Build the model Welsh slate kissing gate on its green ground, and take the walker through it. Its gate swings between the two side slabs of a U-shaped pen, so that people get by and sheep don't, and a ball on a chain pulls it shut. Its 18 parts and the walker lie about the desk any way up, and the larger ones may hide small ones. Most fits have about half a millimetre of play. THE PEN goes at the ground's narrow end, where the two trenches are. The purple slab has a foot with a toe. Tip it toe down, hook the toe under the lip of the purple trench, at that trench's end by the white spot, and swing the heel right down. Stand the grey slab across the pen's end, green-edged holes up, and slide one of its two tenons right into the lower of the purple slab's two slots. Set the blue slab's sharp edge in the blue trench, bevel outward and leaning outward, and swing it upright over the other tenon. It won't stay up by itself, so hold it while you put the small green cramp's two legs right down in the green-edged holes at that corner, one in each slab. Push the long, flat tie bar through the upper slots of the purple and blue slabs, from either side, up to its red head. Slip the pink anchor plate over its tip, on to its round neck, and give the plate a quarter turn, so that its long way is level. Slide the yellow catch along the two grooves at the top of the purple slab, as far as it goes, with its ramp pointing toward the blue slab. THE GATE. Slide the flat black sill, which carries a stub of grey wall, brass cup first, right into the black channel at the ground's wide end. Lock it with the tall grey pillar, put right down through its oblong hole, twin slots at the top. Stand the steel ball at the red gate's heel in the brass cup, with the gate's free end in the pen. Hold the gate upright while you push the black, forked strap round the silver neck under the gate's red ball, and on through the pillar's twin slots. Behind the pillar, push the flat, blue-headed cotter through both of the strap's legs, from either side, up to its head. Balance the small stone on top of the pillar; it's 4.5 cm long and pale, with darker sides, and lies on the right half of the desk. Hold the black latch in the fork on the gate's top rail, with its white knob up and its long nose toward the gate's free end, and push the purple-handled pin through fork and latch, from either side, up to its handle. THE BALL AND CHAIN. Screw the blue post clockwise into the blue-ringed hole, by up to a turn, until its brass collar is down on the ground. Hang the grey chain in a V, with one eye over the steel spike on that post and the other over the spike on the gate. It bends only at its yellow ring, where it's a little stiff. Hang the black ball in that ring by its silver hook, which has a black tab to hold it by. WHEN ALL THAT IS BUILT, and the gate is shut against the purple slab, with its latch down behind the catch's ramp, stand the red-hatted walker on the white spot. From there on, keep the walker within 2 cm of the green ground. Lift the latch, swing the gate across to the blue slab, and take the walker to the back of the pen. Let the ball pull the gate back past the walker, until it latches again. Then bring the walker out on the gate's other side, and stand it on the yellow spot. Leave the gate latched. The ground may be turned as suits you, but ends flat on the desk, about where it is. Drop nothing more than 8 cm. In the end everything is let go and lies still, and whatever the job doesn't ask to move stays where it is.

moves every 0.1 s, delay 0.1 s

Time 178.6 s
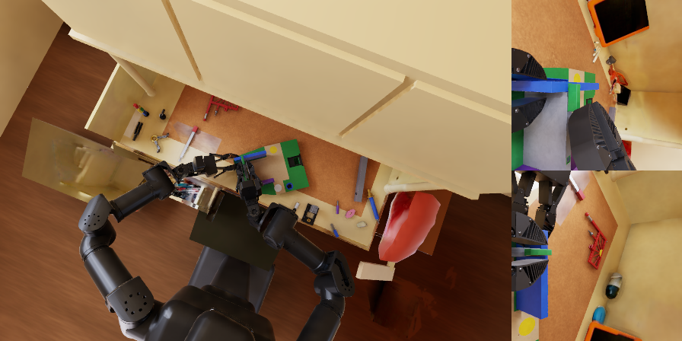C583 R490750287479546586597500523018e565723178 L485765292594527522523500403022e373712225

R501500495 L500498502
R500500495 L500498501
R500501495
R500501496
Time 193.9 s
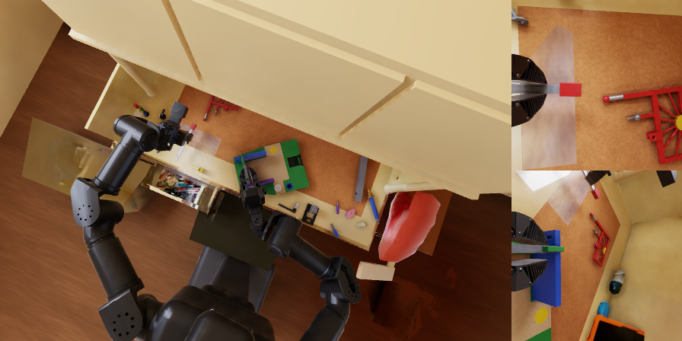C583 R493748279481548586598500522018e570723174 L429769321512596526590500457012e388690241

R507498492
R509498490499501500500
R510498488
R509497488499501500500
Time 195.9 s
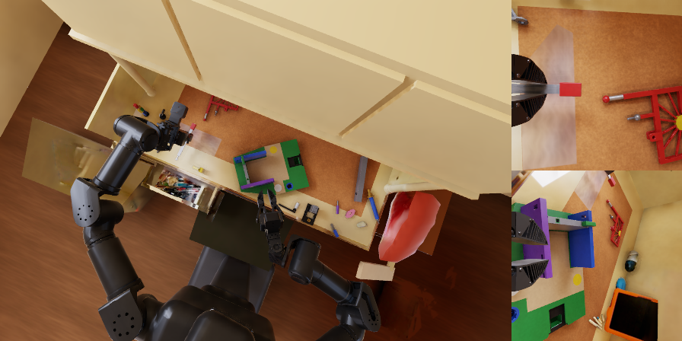C583 R511745258486553584599501516018e584722155 L429769321512596526590500457012e388690241

R510498488500501500500
R509497488
R509497488
R508497490499501500500
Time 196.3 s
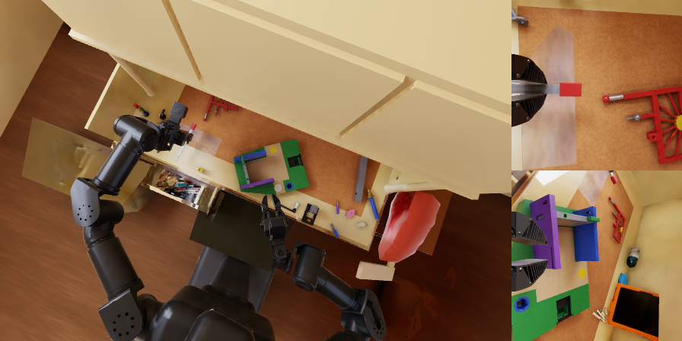C583 R515744253487553584599501515018e587720150 L429769321512596526590500457012e388690241

R508498489
R509497489
R510497488
R509497488
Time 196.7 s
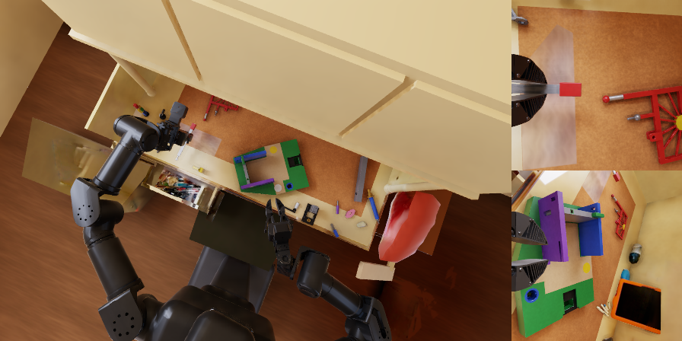C583 R519743249488554583599501514018e589718145 L429769321512596526590500457012e388690241

R509497489500501500500e504497487
R509498488e504498487
R509498488499501500500
R508498489
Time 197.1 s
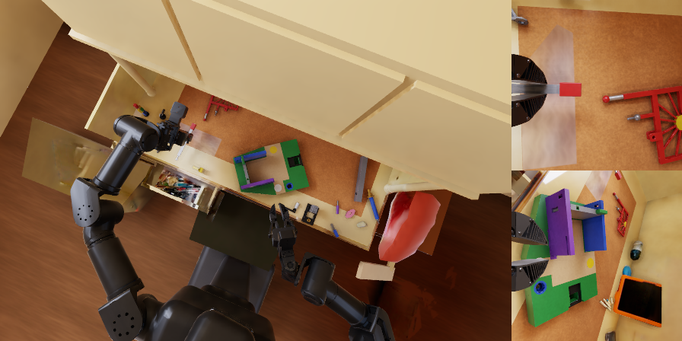C583 R523743244489555583599501513018e592716139 L429769321512596526590500457012e388690241

R508497490
R509497488
R510497488499501499500
R509497488
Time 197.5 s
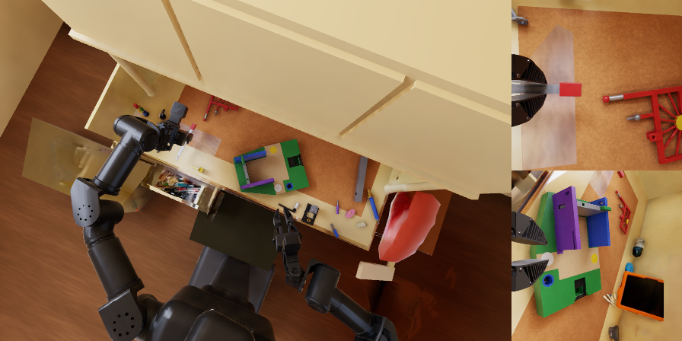C583 R526742240489555583599501512018e594712133 L429769321512596526590500457012e388690241

R509497489
R509498488
R509498488500501500500
R508497490
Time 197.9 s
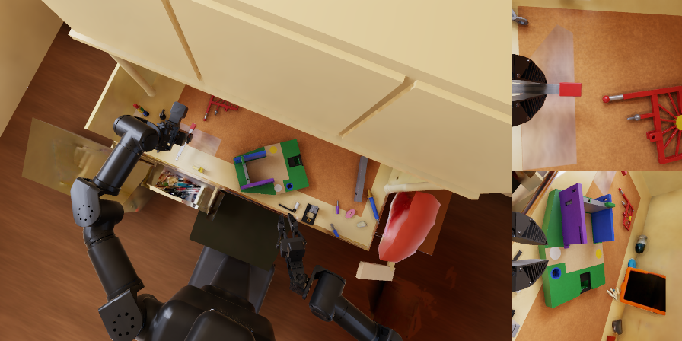C583 R530741235490556582599501511018e596707127 L429769321512596526590500457012e388690241

R508497489
R509498488499501500500
R509498488e502486484
R508497489
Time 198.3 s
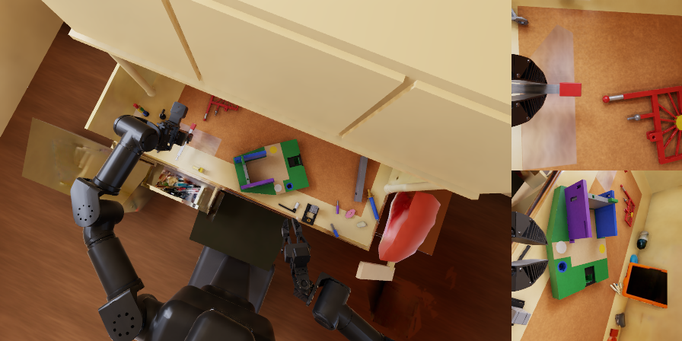C583 R534740231492557582600501510018e597701120 L429769321512596526590500457012e388690241

R509498488
R510498488
R509498488499501500500
R508498489
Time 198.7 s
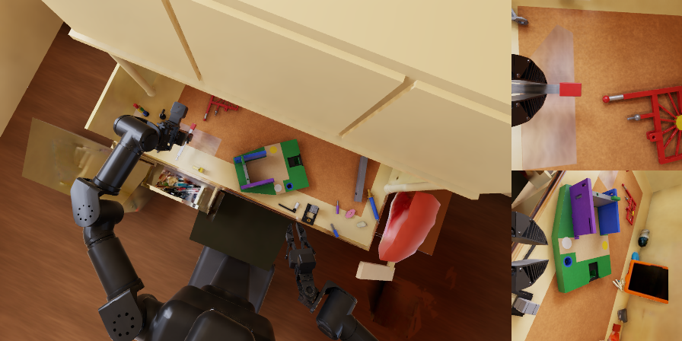C583 R538740226492557582600501509018e598693113 L429769321512596526590500457012e388690241

R507498489
R509498489
R509499488499501499500
R509499487
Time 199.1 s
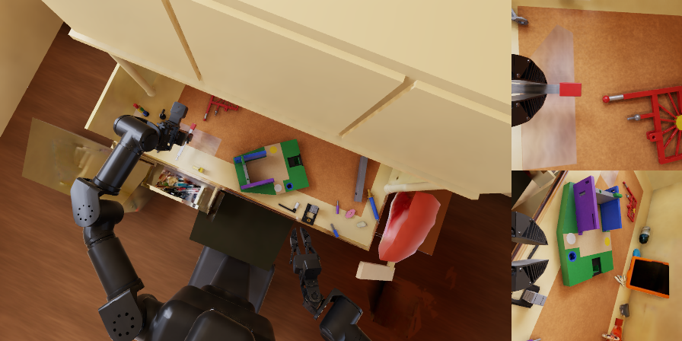C583 R541739222493557582600501508018e597683107 L429769321512596526590500457012e388690241

R507498487
R509499488
R509499488499501500500
R508499488
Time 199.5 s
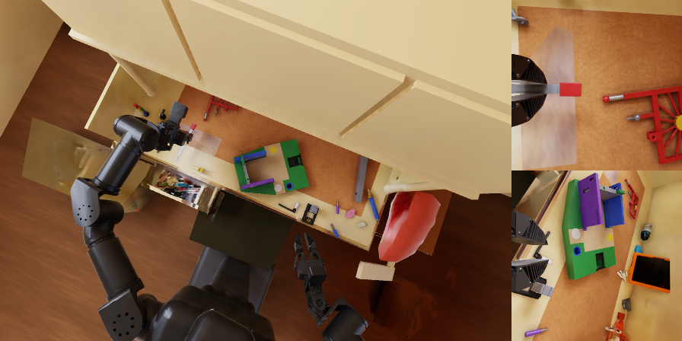C583 R545738217493558581600501507018e594672102 L429769321512596526590500457012e388690241

R507499489
R508498489499500499500
R509498488
R509497489499501500500
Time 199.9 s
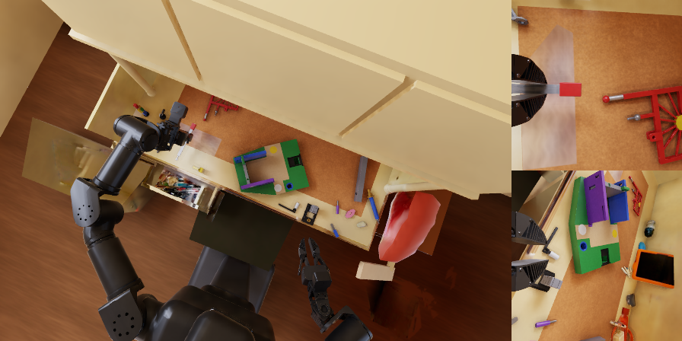C583 R548737213494559580600501507018e590663098 L429769321512596526590500457012e388690241

R509498488
R509497488e485476492
R509497488500501499500e485477493
R508499489
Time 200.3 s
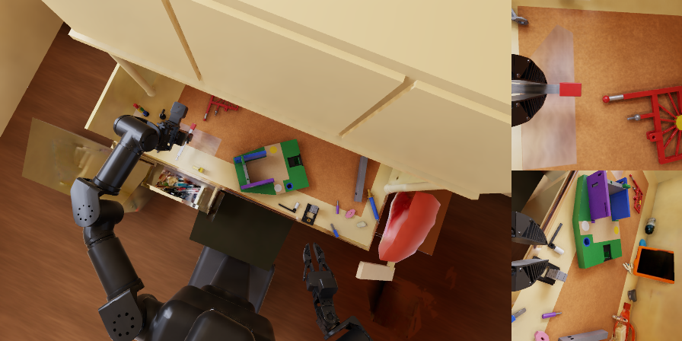C583 R552736208495559580600501506018e585654093 L429769321512596526590500457012e388690241

R507499489499501500500
R509498489
R509497489499501500500
R509498489
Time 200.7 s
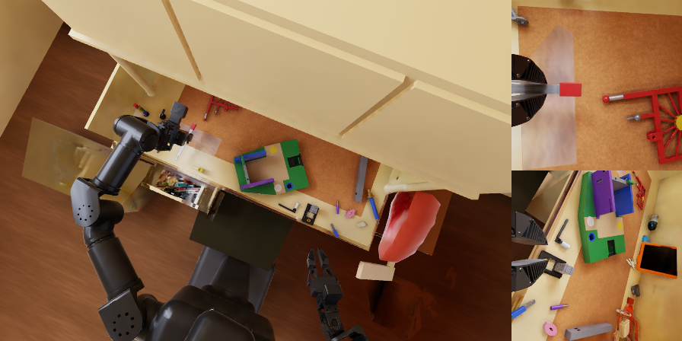C583 R556736204496561579600501505018e579647090 L429769321512596526590500457012e388690241

R509497489
R510497488499501500500
R510497489
R509497491500502499500
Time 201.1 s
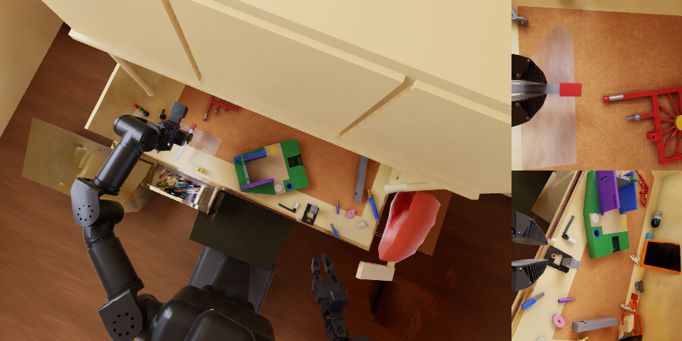C583 R559735199496562579600501504018e573642087 L429769321512596526590500457012e388690241

R509498490
R508497489499501500500
R509497490
R508497492
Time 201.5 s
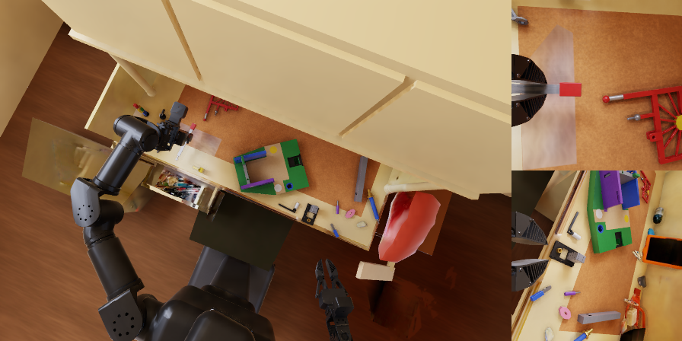C583 R563735195498563578600501502018e567638084 L429769321512596526590500457012e388690241

R508498493500502499500
R508498493
R506498494
R506498494499501500500
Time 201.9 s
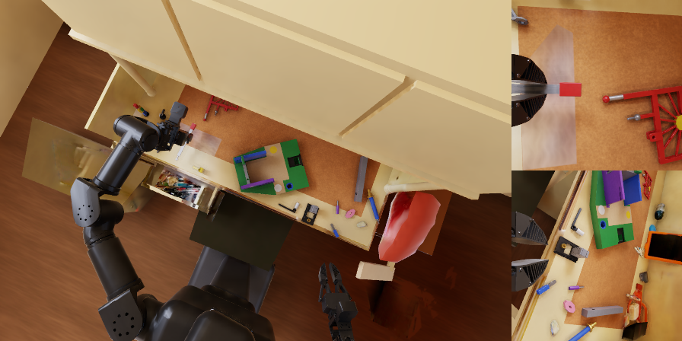C583 R565734192499563578600501501018e563636083 L429769321512596526590500457012e388690241

R506498495
R506498496
R505498496
R505498496
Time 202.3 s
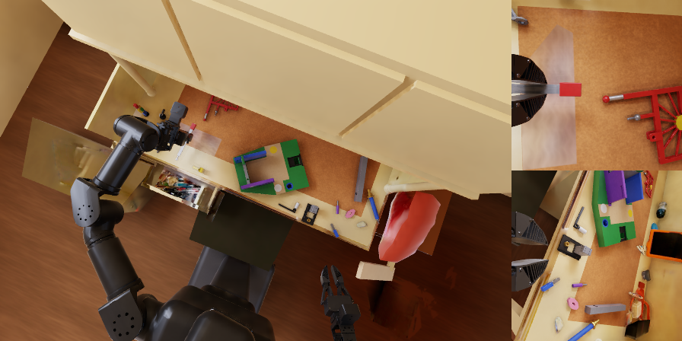C583 R567734190499564577600501500018e560635082 L429769321512596526590500457012e388690241

R504498497500501499500
R504498497
R503498498
R503499498
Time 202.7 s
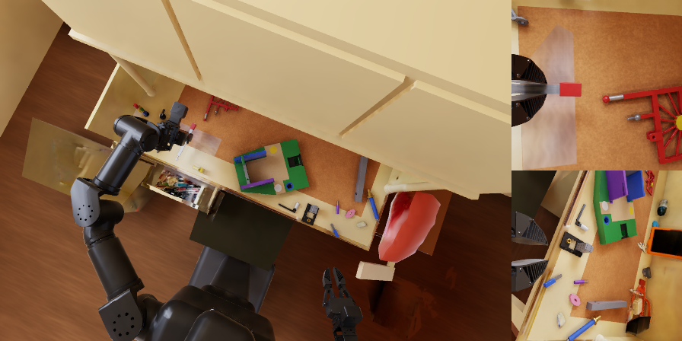C583 R568734188500564577600500499018e558634081 L429769321512596526590500457012e388690241

R503499498500501500500e497495503
R503498498e496494503
R502499497
R502499498
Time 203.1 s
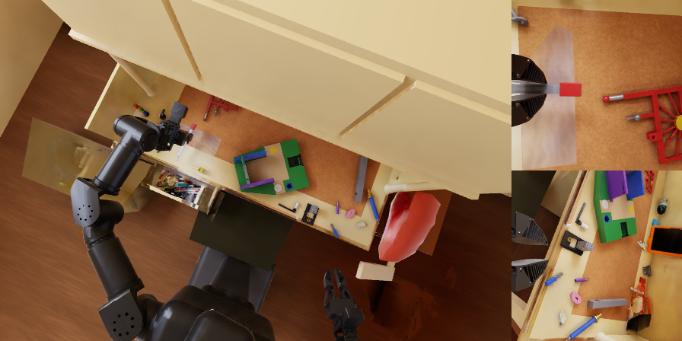C583 R569733187501564577600500499018e557633082 L429769321512596526590500457012e388690241

R502499498
R503499498
R503499498499501499500
R503498498
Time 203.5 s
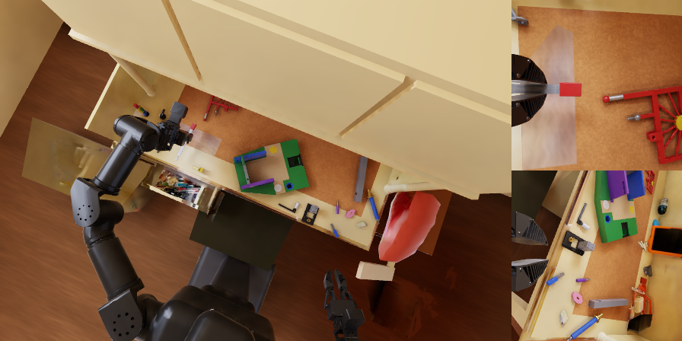C583 R570733187501565576600501498018e556632082 L429769321512596526590500457012e388690241

R502499498
R501500498
hold
R501499499
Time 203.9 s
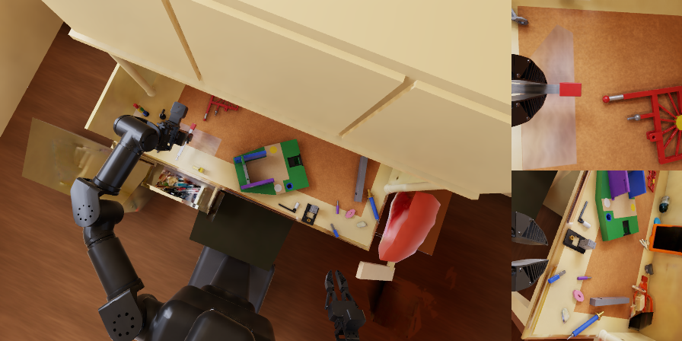C583 R570733186501565576600500498018e555632082 L429769321512596526590500457012e388690241

hold
hold
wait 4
L503496498502503500490
L505493497504507500490
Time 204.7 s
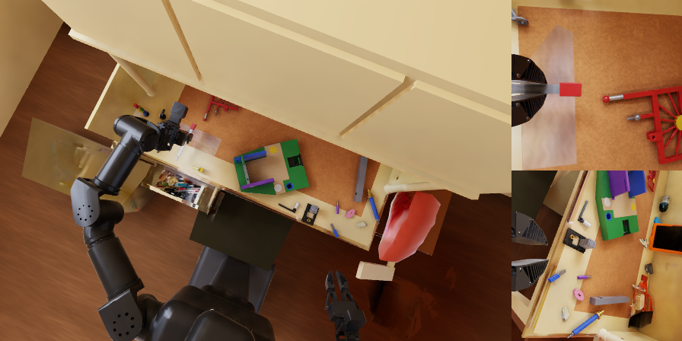C583 R571733186502565576600500498018e555632082 L429769321513596526590500456012e387690241

L508492496508512500490
L510492494510515499490
L511494490509515499490
L511496489509514500490
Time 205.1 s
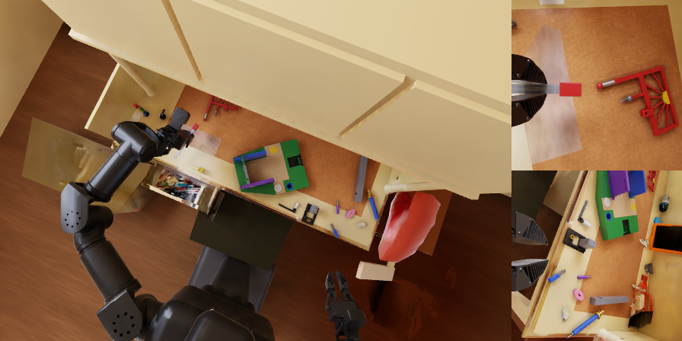C583 R571733186502565576600500498018e555632082 L431765319518592534581505442012e380689236

L509498492506510500490
L509498491505509500490
L511496492506511500490
L511496490506511500490
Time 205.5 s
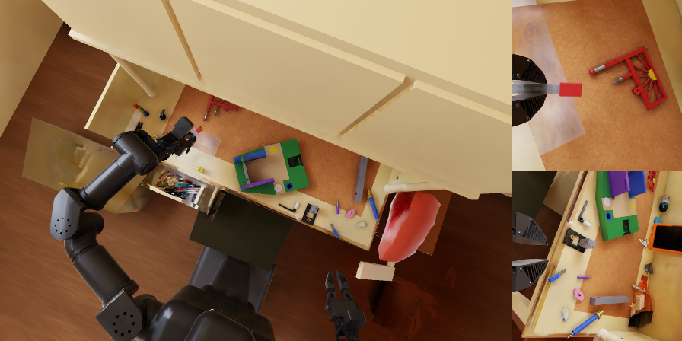C583 R571733186502565576600500498018e555632082 L435763317524588541571512431012e373689232

L511497490506510500490
L512497490506510500490
L512497489506510500490
L509498491504507500490
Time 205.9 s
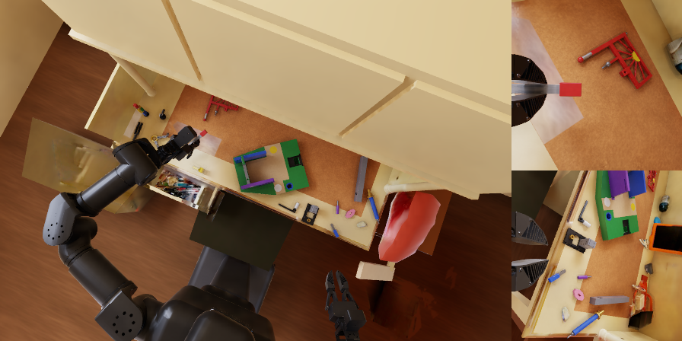C583 R571733186502565576600500498018e555632082 L440760314531584545561519423012e369689229

L509499491503506500490
L511497491505508500490
L512497489505509500490
L511498489504508500490
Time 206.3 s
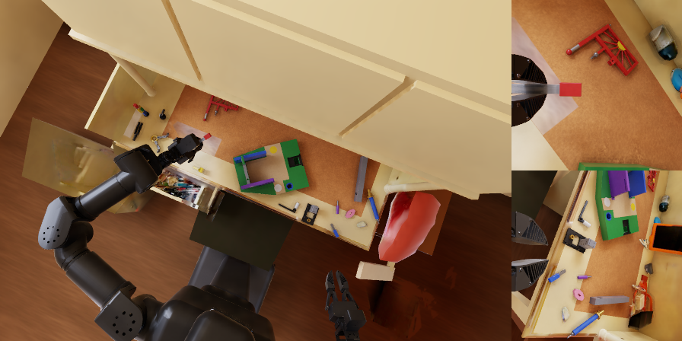C583 R571733186502565576600500498018e555632082 L444759311535581547552525418012e366688226

L511498490504508500490
L511497490505508500490
L512497489505507500490
L512498488504507499490
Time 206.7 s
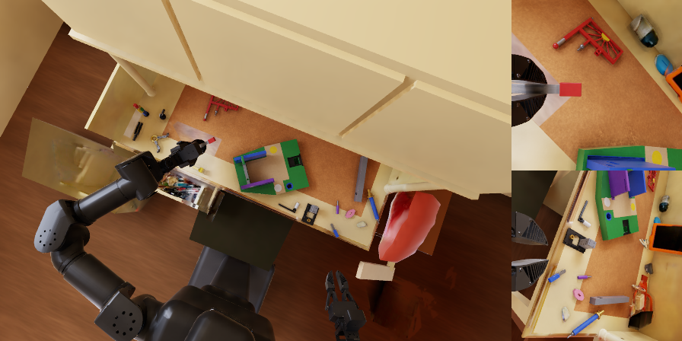C583 R571733186502565576600500498018e555632082 L448757307541577549543531415012e364688224

L509499491503506500490
L508500492503506500490
L511498491503507500490
L511498489503507500490
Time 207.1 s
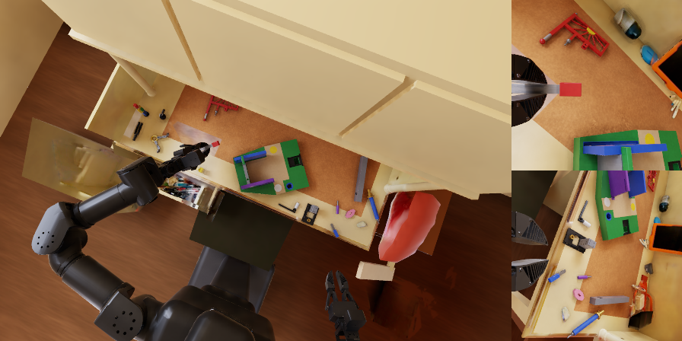C583 R571733186502565576600500498018e555632082 L452755304546574549535536414012e362688222

L512497489504507500490
L510499490504506500490
L510499490503506500490
L511499490503506500490
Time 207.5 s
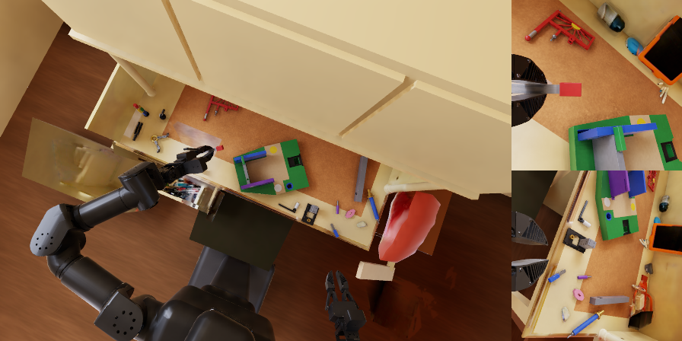C583 R571733186502565576600500498018e555632082 L456753301550571549527542413012e361688221

L512498490504506499490
L512498489504507499490
L511498490504507500490
L511498489504506500490
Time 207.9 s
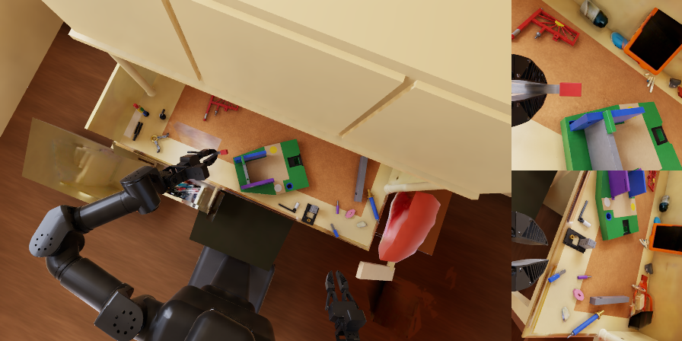C583 R571733186502565576600500498018e555632082 L461752297555568549519547414012e360689220

L511499489503506500490
L512499489503507500490
L512498489504507500490
L512499489504506500490
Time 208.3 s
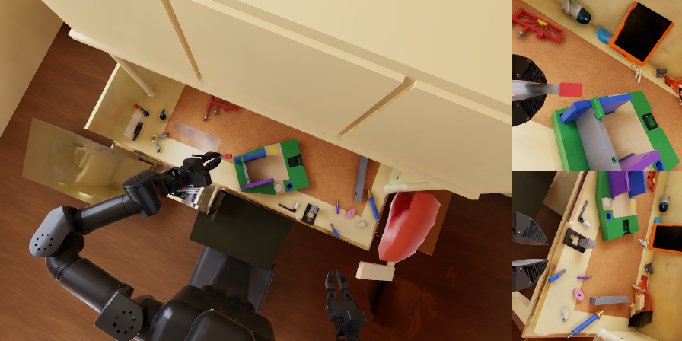C583 R571733186502565576600500498018e555632082 L466750294560565548511552415012e360689219

L507500493502504500490
L507500493502504500490e499506499
L510499491503506500490e500506499
L512499488503507500490
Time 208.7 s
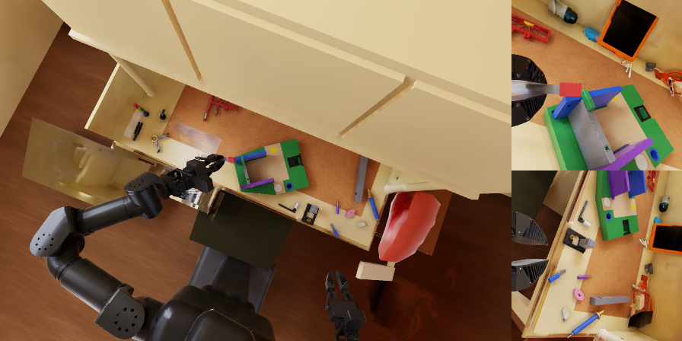C583 R571733186502565576600500498018e555632082 L469749291563562547505556418012e360690219

L512498489503506500490
L513498489504506499490
L509500492502505499490
L508501492502505500490
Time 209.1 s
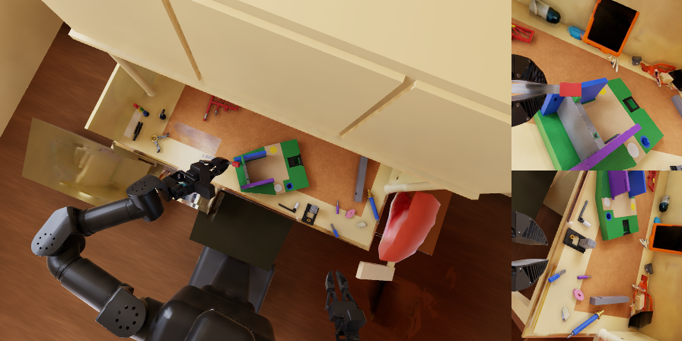C583 R571733186502565576600500498018e555632082 L473748287567560545499561421012e360691219

L510499491503505500490
L513499488503506500490
L513499488504507500490
L512499489504507500490
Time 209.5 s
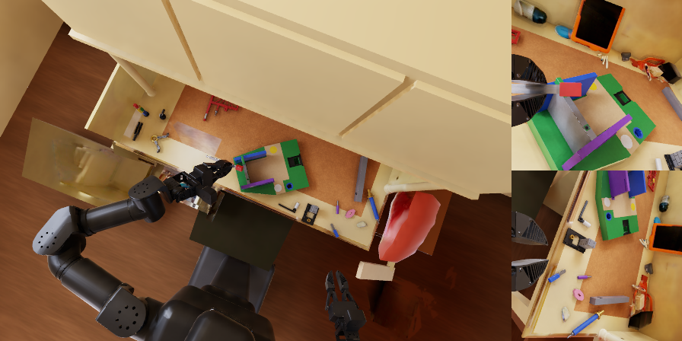C583 R571733186502565576600500498018e555632082 L477747285570557543493565424012e360691219

L512500489503507500490
L513499488503507500490
L512499488504507500490
L512499488504507500490
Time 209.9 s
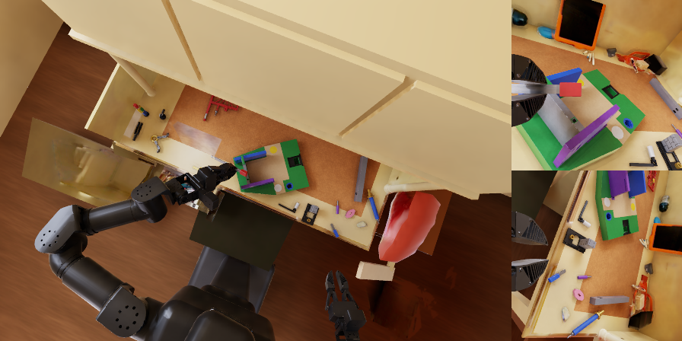C583 R571733186502565576600500498018e555632082 L482745281574555539486570430012e361692220

L512500489503507500490
L512500490503507500490
L511500490504507500490
L512500489504507500490
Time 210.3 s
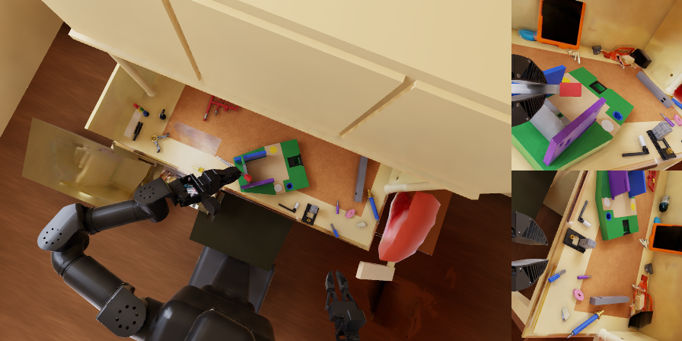C583 R571733186502565576600500498018e555632082 L486744277578553535479574436012e362693221

L512500489504507500490
L509500492503506499490
L509500492503506500490
L511501491504507500490
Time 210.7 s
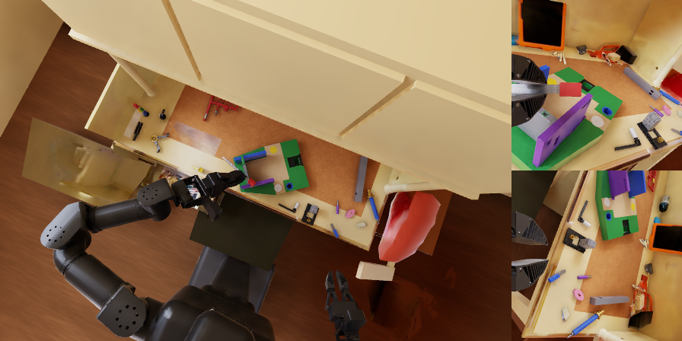C583 R571733186502565576600500498018e555632082 L491744274581550531473578443012e363694222

L513499489505508500490e504509503
L512500490505508500490e504509502
L508500493502505499490
L507501493503505500490
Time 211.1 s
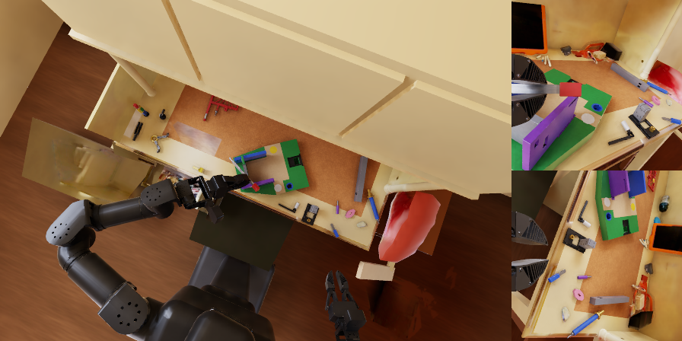C583 R571733186502565576600500498018e555632082 L495743270584548525468581451012e365696224

L510499491505508500490
L512499489505509500490
L510500493505507500490
L510499492505508499490
